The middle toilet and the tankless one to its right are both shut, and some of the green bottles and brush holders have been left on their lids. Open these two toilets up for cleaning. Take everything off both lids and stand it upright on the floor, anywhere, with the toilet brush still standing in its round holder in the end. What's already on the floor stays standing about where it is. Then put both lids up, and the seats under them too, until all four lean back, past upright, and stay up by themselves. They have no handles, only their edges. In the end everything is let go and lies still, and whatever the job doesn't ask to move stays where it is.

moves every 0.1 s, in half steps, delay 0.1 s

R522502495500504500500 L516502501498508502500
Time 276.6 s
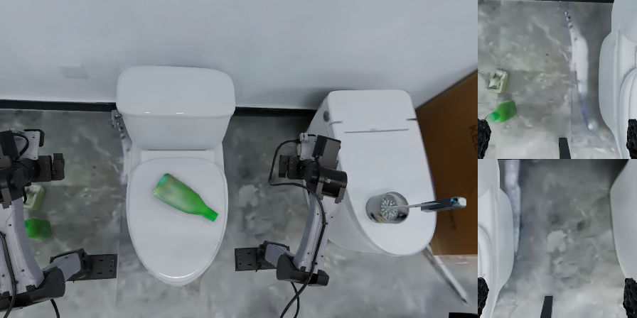C569 R586725327499589545600500502094 L408725318498589546600498507094

R543506489498506500500 L532506502496518504500
R579510481496512500500 L558510502492532507500
R598516474496512500500 L576516501491544511500
R618524464494512502491 L594524498487554513500
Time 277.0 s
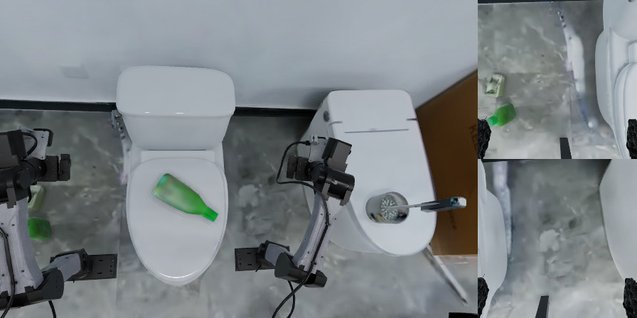C569 R596725325504589545600498494094 L414725319502589546600500497094

R628530460494510502491 L600528494485560515500
R634534457494508504478 L604534489483562517500
R632534457496506504483 L603536485481564519500
R632532457500504502475 L603538481481564521500
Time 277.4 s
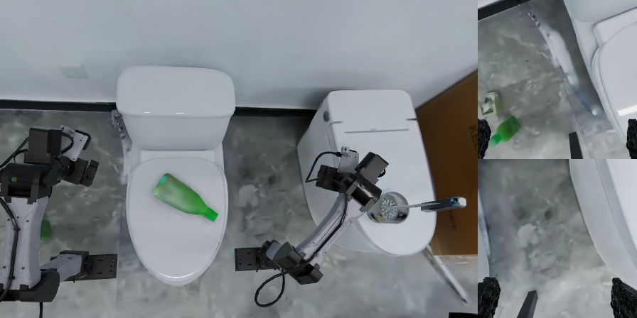C569 R620729317511591540598498478073 L432728320510591540594505466094

R634526459506502500483 L603540479483564523500
R632516463510502495482 L603538477485564523494
R630510469512500493490 L603534475489564521494
R621506476513500491495 L603536475489564521494
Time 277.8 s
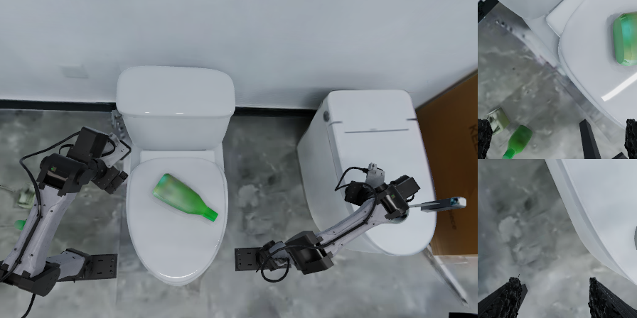C569 R642737307512593536595499469046 L451734318514595529576509435090

R613506481513500491500 L605534475491564521500
R597506484513498491500 L609534475495566520495
R589502488511498491500 L611532475497566518500
R576500493511498491500 L610534473499566518495
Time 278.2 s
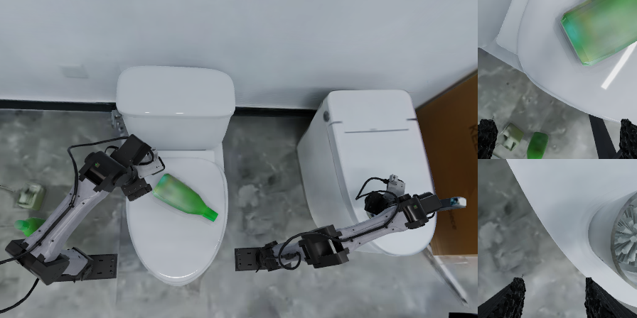C569 R658740301516592536593498464044 L467741314513597519552510415085

R566498498512498493500 L615536475501566516500
R550496501512498493500 L616542470503568516500
R540494503510498495500 L618544468503568514500
R526492506510496495500 L614546467503566514500
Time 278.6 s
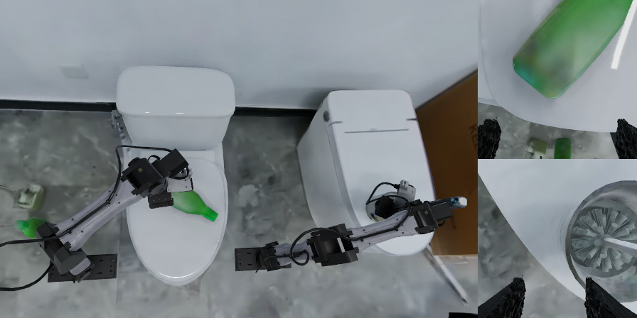C569 R669742298519591538593496463044 L488749307509599512514510402080

R517490509508496497500 L610544467505564512500
R511492509508496497500 L598544468505560512500
R509492509508496499500 L590540468505556510500
R507492510508496499500 L576536471505548508500
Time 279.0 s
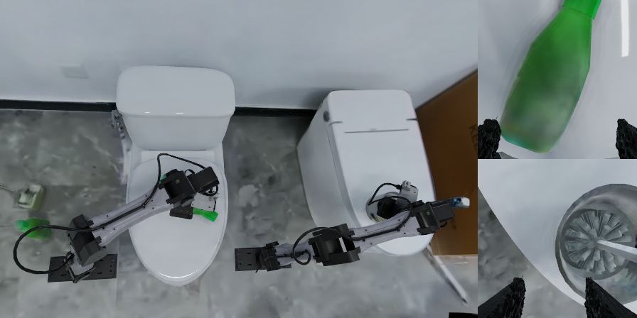C569 R671742298520590538593495463044 L506758301506599509482510402080

R507492510508498499500 L566534474505544508500
R507492510508498499500 L555528476504538506500
R507492510508498499500 L547524481504534506500
R507492510508498499500 L535520486502526506500
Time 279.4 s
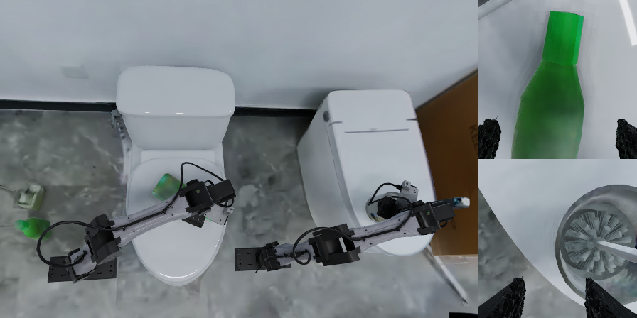C569 R671742298520590538593495463044 L515763297505599510464511407080

R507492510508498499500 L529516488502522504500
R507492510508498499500 L518510493502514504500
R507494508506498500500 L508504495500510504500
R506496504 L506502498500508504500
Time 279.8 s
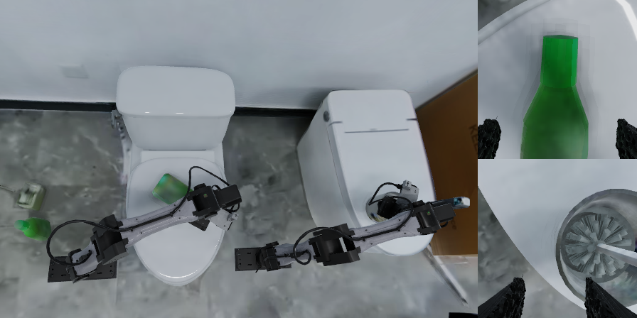C569 R671741299520590540593496463044 L520766295505599510455511412080

R502498502 L504502500500506504500
L500504498500506504500
L500504496500504504500
L500504496500504504500
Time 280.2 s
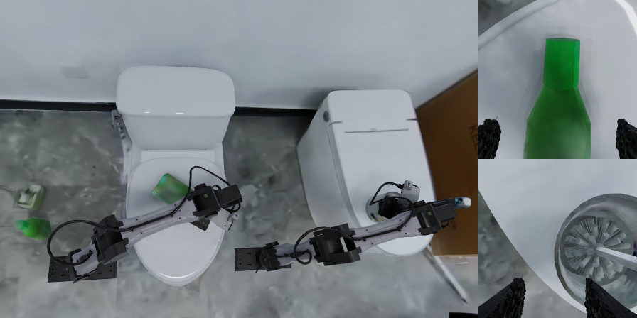C569 R672741299520589541593496464044 L521766295506599511454512412080

L500504496500504504500
L498504496500504506500
L498504496498504506500
L500504496498504504500
L500504496498504504500
L500504496498504504500
L500504496498504504500
L500504496498504504500
L498504494498504504500
L496504494498504504500
L494502494
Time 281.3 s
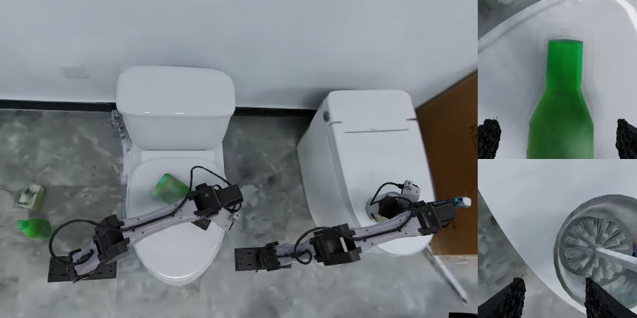C569 R672741299520589541593496464044 L522766295506599511453512413080

L494502494
L494502494
L494502494
L494502494
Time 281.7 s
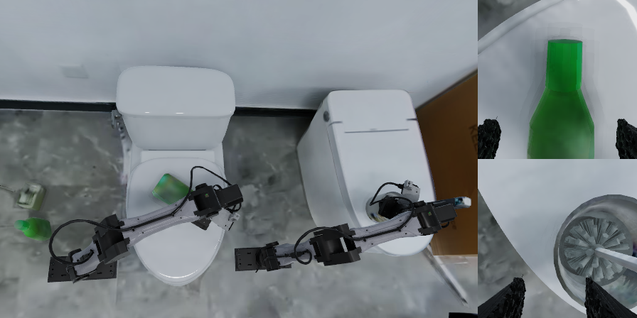C569 R672741299520589541593496464044 L522766295506599511452512413080

L494502494
L494502496
L496502498
hold
hold
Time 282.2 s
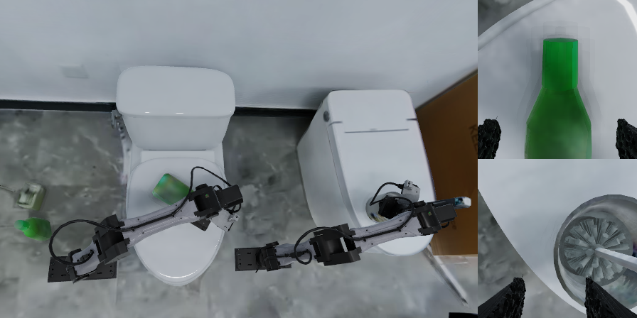C569 R672741299520589541593496464044 L521766295505599510452511413080

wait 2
R509514509 L500518502
R517530517 L500536502
R524546527 L502558504
R528558532 L506570506
R522564529 L517566511504500494500
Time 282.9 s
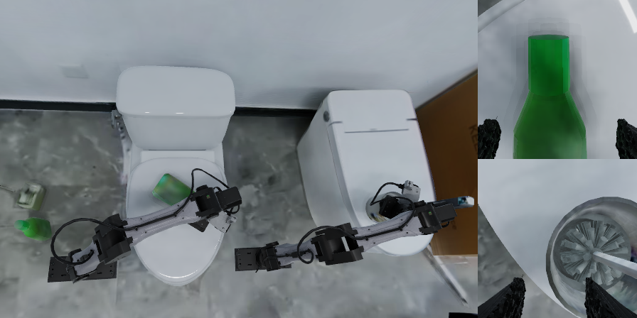C569 R674743300520589541593496464044 L519771294501600509451508413080

R516564527 L521564513505500490500
R510556523 L523556515505500490500
R507550518 L519554515505498492500
R505544516 L519546515503498492500
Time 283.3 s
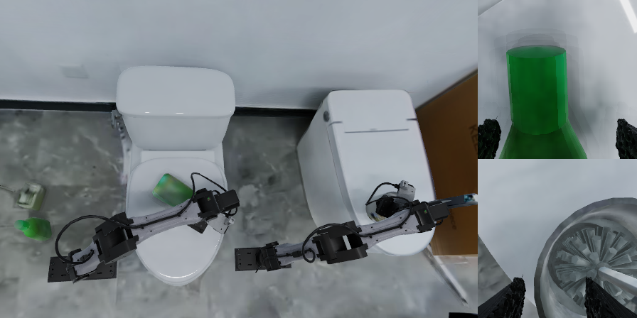C569 R677752302519589541593497465044 L519782294501600508451508413080

R501542514 L515544513503498492500
R499530514 L511538513504498494495
R489528511 L509536511504498494495
R480526507499502508460 L509528511504498496500
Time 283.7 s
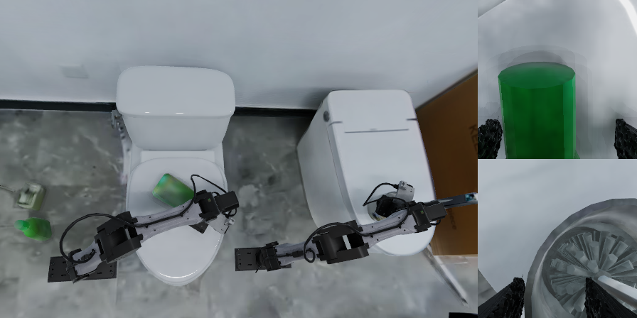C569 R679755303523588543593493464044 L520786294502600509451509413077

R478526507497502508460 L507526512
R474528506497502510478 L507526512
R472530502495504512485 L505526512
R472530502495502512485 L505526512
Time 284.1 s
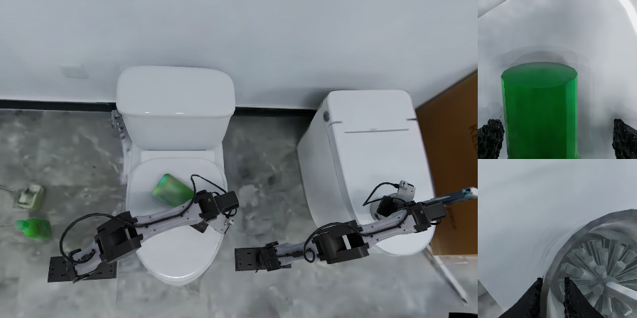C569 R680755304524587544593492464016 L520786294502600509451509413076

R472530502495502512485 L507526512
R472530502495502512490 L507526512502498496460
R472528502495502512490 L507526512502498496460
R472530502495502512490 L503526510502498498460
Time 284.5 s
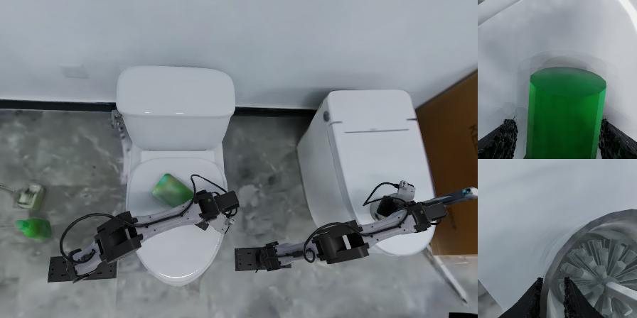C569 R680755304524587544593492464016 L521786294503600509451510414058

R472528502495502512490 L503524508502498498460
R472530502495502512490 L501526508502498498460
R472530502495502512490 L501524510502498498460
R472528502495502512490 L501524510
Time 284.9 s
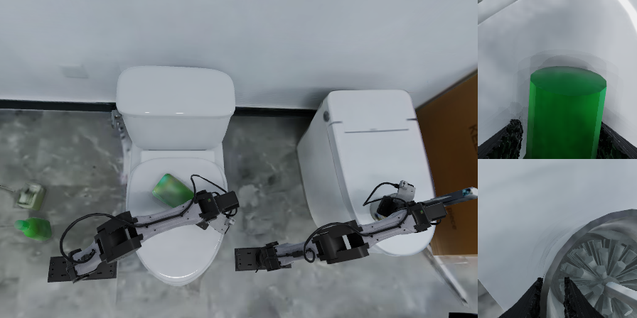C569 R680755304524587544593492464016 L521787294503600509450509414050

R472528502495502512490 L501526508
R476508504495502508490 L503526508
R478488505496502506490 L503524508
R480466505496502504490 L501504512
R486444507494502500490 L501484514506498496490
R495426510493502492490 L497458518503498492490
R499416510493502486490 L493434522503498488490
R494426506491502491490 L488408527503498482490
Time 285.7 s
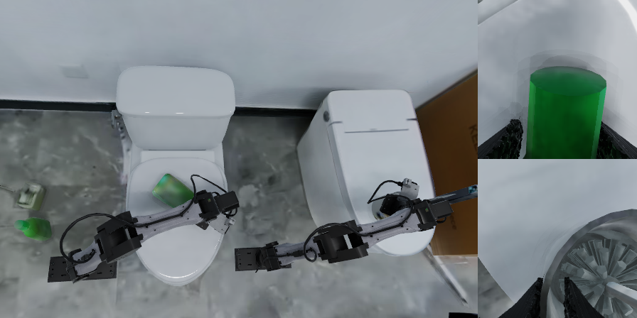C569 R679750304522588543593493464016 L521787294503600509450509414050

R492440503490502495490 L482380533502498476490
R492466501490504499490 L476362536502498470490
R490486501492504501490 L474348536502498468490
R490494501494502500490 L474344530502498466490
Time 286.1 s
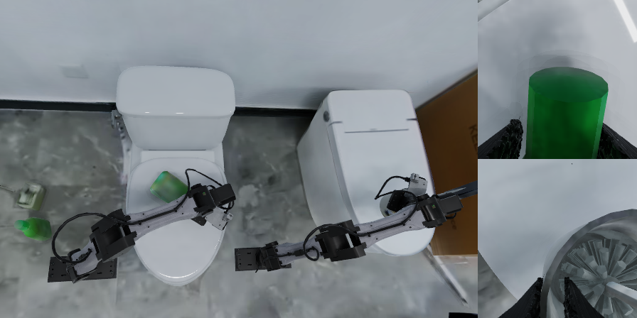C569 R680740304526588541593489465016 L519780297508600505451508413050

R494492504 L474350526500500468490
R498486506498502494490 L471358520500500470490
R500484506497502492490 L471360518500502470490
R500484506497502492490 L469360518500502468490
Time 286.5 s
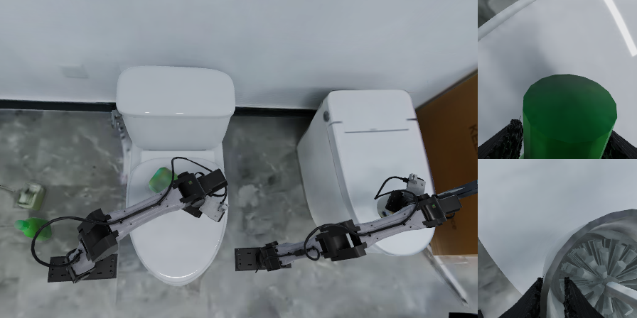C569 R679741304524589539593491465016 L516767300517598501453509412050

R500484506497502492490 L469358516500502468490
R500484506497502492490 L473366514502500468490
R500484506497502492490 L477376510504500470490
R500484506499502492490 L482398503506502476490
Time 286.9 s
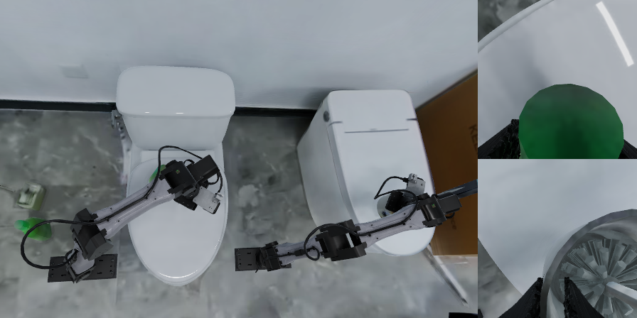C569 R679741304524589539593490465016 L513757303525597496454508412049

R502482504499502492490 L486414501507502478490
R502482504499502492490 L490424501509500479490
R502482504499502492490 L492428503511500479490
R502482504500502494490 L494428506511498479490
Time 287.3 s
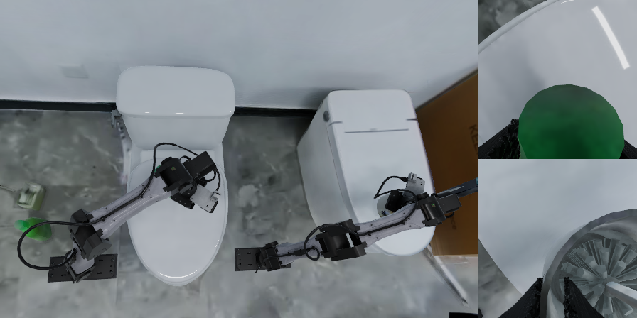C569 R679741304524589539593490465016 L511754303526596494453507412049

R502482504499502492490 L495428508513498479490
R502482504499502492490 L494428506513498479490
R502482504500502494490 L495428508513498479490
R502484504500502494490 L495428508513498479490
R500482506500502494490 L495428508513498479490
R500484506500502494490 L495428508513498479490
R500484506500502494490 L495428508513498479490
R502484504500502494490 L497432508513498481490
R502484504500502494490 L498442504511498483490
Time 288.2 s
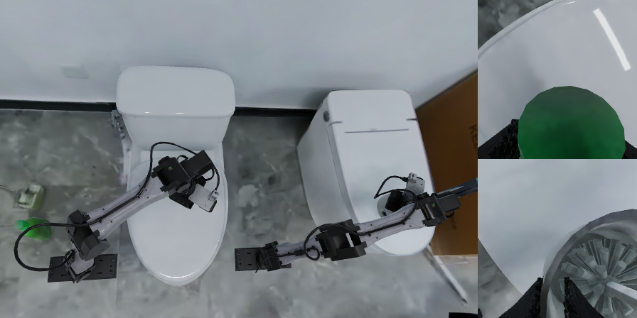C569 R679741304524589538593490465016 L511752303528596494453508412049

R502484504500502494490 L502464502507500490490
R502484504500502494490 L502486500
R502484504500502494490 L504494502
R500486504500502494490 L506494504
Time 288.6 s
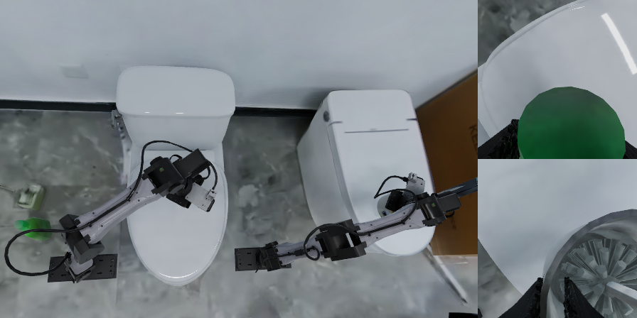C569 R679740304524589538593489465016 L510746303532595498455513412049

R500488504 L506494504
R500490502 L506494504
R502490500 L506494504
R502490498 L506494504
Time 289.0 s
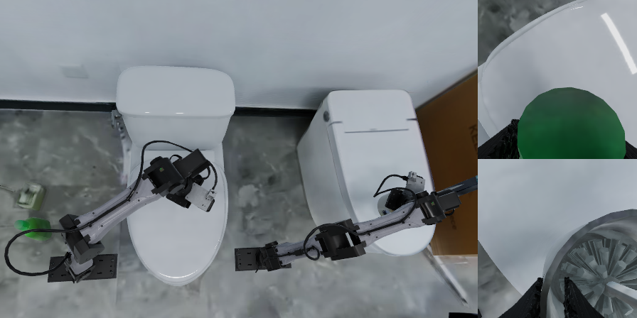C569 R679740305525589538593489465016 L510746303532595497455513412049

R502490500 L506494504
R502490500 L506494504
R502490500 L506494504
R483486509 L504488504497498490490
R465482518 L504482504493498484490
R432480534504502496490 L498480506487496479490
R409474542504504494490 L492478505484496477490
R399466545505506492490 L486478503482496477490
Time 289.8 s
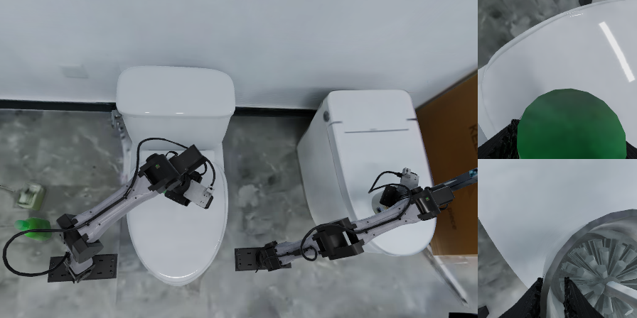C569 R674742308522590536593491465016 L509744304536593495456512411049

R401464547507510488490 L484484499480496477490
R407476542507512488490 L470482500476492475490
R408492540507514490490 L456478501476490473490
R412502540507514491490 L428474507481482479490
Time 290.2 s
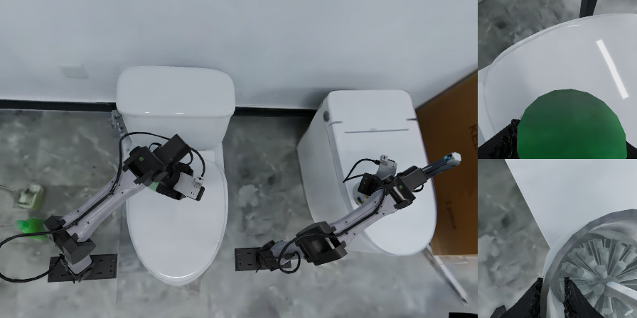C569 R652739317522590537594491466016 L503740306547588490464508407049

R414508540507514491490 L406470510487476485490
R421518541507516491490 L388470509491472491490
R422526541507516491490 L376474504490470497490
R433542542507516491490 L369486496488468499490
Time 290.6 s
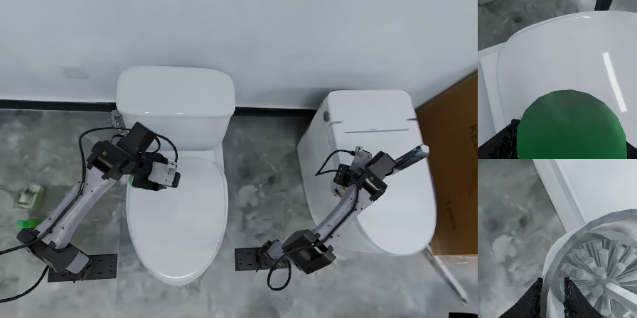C569 R636742324521591537594492466016 L489734311554584496478510403049

R441552544509518489490 L367498495486468499490
R457564547509518489490 L367514491484468497490
R469572552511520489490 L369522492484468497490
R484576555513520487490 L377542492486472495490
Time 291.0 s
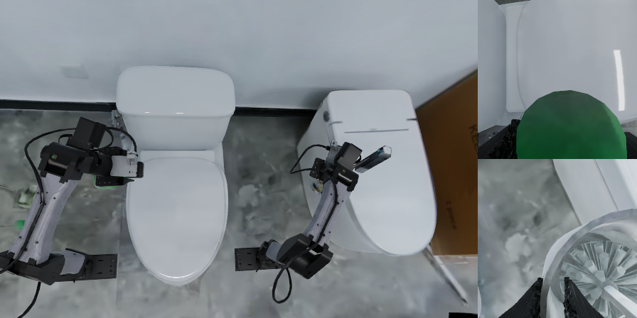C569 R621752330520592535593493465016 L465729315554584510501511401049

R492582557513518487490 L383558494488476493490
R498594556511518487490 L401586494488482493490
R502604558509516489490 L416604499489488491490
R504612556507516490490 L438622506495494490490
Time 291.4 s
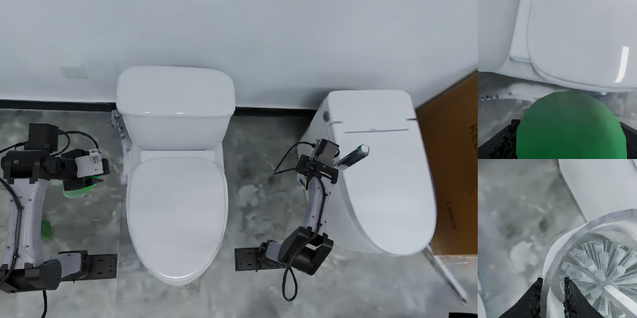C569 R614768338522591535592493460016 L439738315549585517523506403049

R505612554509514489490 L447630515501498490490
R507610550509514489490 L459634521505500490490
R509612546509514489490 L463636522507500490490
R509612542509512489490 L469644520505500490490
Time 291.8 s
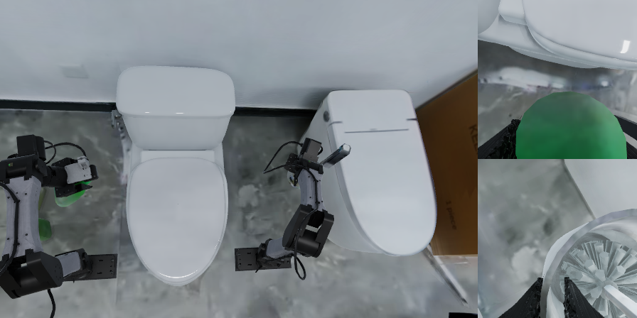C569 R611786345523591534590493457016 L428758314548586518529504404049

R507614540509512489490 L473652518503500490490
R506616534509512489490 L479660513501500490490
R508616530509512489490 L483662509501500490490
R508616526509510489490 L486662505501498490490
